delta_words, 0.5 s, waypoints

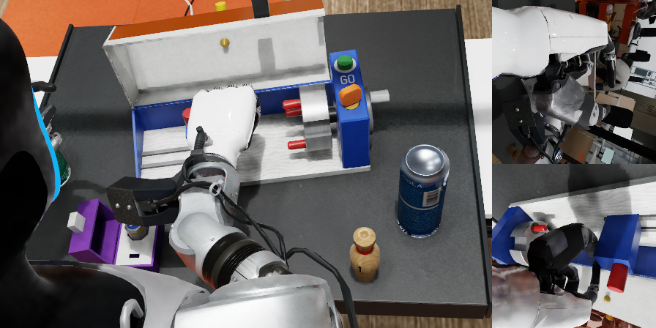R -141 681 541, 1 87 50, -4 -50 86, 25, tips 11 84 183, 0 125 182, -11 83 117, -28 85 117, -46 87 119. L -280 474 438, 88 -40 27, 22 -15 -96, 28, tips 6 -81 184, -4 -126 180, -16 -83 118, -33 -83 117, -51 -87 118. Camera 740, -13 81 57, 99 16 0

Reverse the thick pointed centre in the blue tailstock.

R right 1 down 1 away 1 tipaway 0 close 25t500503499i500496499m500500500 L right 0 tipaway 0 open 7t500499500i500500500r500500500
